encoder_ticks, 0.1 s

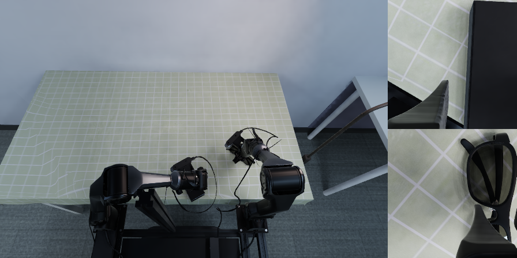R joints 3 87 -35 -2 24 -39, 276 -286 33, 27 -4 -96, 66 -71 22, 34. L joints -79 112 -77 20 68 -118, 134 -31 62, 26 17 -95, 51 -86 -1, 91. Camera -122 -40 957, 50 -2 -87, 0 -100 2
2088,3035,1653,2027,2319,1609,34,1151,3322,1167,2276,2821,704,91

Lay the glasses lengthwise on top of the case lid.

2092,3044,1662,2017,2307,1611,25,1147,3235,1227,2320,2826,747,92
